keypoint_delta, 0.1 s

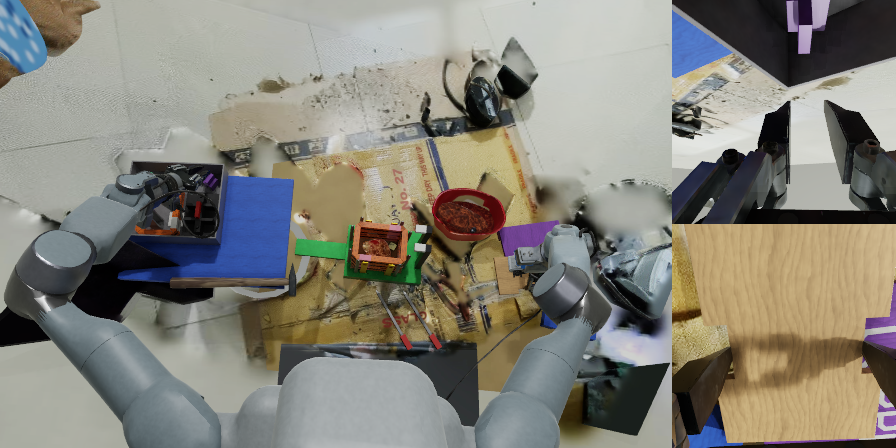R 569 1484 358, 1 100 1, -5 -1 100, 84. L -336 1271 589, 37 71 59, -85 0 53, 22. Camera 1518, 1 95 33, 100 -1 0

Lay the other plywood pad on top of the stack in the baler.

R499495500498500540503500458 L500500500496500503504500498
